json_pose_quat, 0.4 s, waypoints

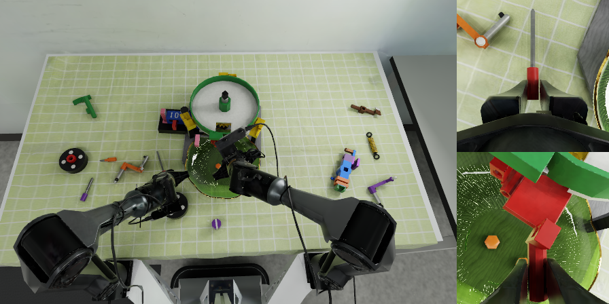R 309 -51 112, 54 3 -84, 42 -88 24, 14. L 276 163 44, 45 16 -88, 33 -94 0, 14. Camera -3 1 868, 41 -4 -91, -4 -100 3
{"right": {"position": [0.309, -0.051, 0.112], "rotation": [0.059, 0.928, 0.242, 0.278], "gripper": 0.014}, "left": {"position": [0.276, 0.163, 0.044], "rotation": [0.040, -0.956, -0.165, -0.240], "gripper": 0.014}}

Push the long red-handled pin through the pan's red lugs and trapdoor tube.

{"right": {"position": [0.328, -0.048, 0.109], "rotation": [0.057, 0.926, 0.250, 0.276], "gripper": 0.000}, "left": {"gripper": 0.000}}
